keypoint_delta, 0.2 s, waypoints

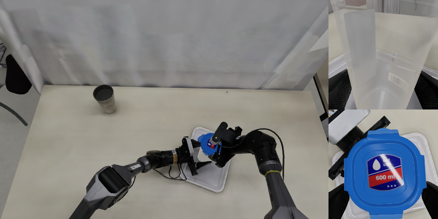R 205 823 281, -36 90 23, 55 1 83, 87. L 178 937 292, 95 23 18, 19 -1 -98, 72. Camera 992, 0 88 47, 100 -1 0

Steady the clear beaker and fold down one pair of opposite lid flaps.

R500500500503500504497500496 L500500500499500507501500493
